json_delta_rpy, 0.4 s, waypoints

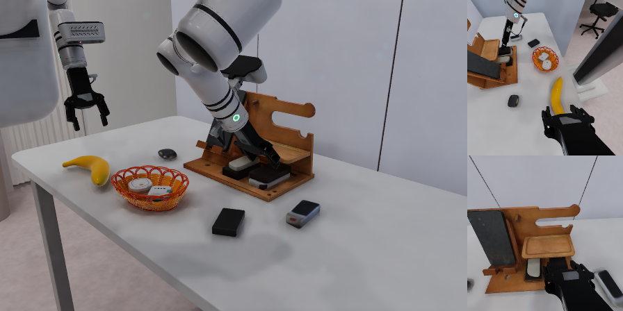R 462 -137 69, 64 -1 -77, -2 -100 0, 59. L 272 246 118, -7 -42 -91, -99 17 0, 61. Camera -152 -612 371, 69 63 -35, 67 -74 0

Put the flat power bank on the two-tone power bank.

{"right": {"position": {"x": 23.8, "y": 0.9, "z": -27.7}, "rotation": {"roll": 0.0, "pitch": 0.0, "yaw": 0.2}, "grip": 0.97}, "left": {"position": {"x": -0.1, "y": 0.0, "z": -0.2}, "grip": 1.00}}
